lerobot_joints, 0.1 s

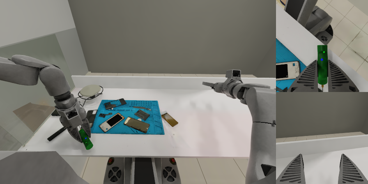R joints -79 -12 25 -118 5 -63 12, 402 -486 176, 89 -19 -43, -21 -98 0, 119. L joints -51 73 163 -118 1 -15 -59, 83 296 66, -11 -11 -99, -64 77 -1, 31. Base. Camera -235 26 581, 81 0 -59, 0 -100 0
{"right_j1.pos": -79.2, "right_j2.pos": -12.5, "right_j3.pos": 24.8, "right_j4.pos": -118.4, "right_j5.pos": 5.4, "right_j6.pos": -62.7, "right_j7.pos": 12.0, "right_grip.pos": 99, "left_j1.pos": -51.0, "left_j2.pos": 72.7, "left_j3.pos": 162.9, "left_j4.pos": -118.1, "left_j5.pos": 0.9, "left_j6.pos": -14.9, "left_j7.pos": -59.4, "left_grip.pos": 26, "forward.pos": 0.0, "left.pos": 0.0, "turn_left.pos": 0.0}

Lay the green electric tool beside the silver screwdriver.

{"right_j1.pos": -79.2, "right_j2.pos": -12.5, "right_j3.pos": 24.8, "right_j4.pos": -118.4, "right_j5.pos": 5.4, "right_j6.pos": -62.7, "right_j7.pos": 12.0, "right_grip.pos": 99, "left_j1.pos": -48.8, "left_j2.pos": 70.2, "left_j3.pos": 161.2, "left_j4.pos": -107.5, "left_j5.pos": 8.7, "left_j6.pos": -35.8, "left_j7.pos": -55.3, "left_grip.pos": 22, "forward.pos": -0.1, "left.pos": 0.1, "turn_left.pos": 0.0}
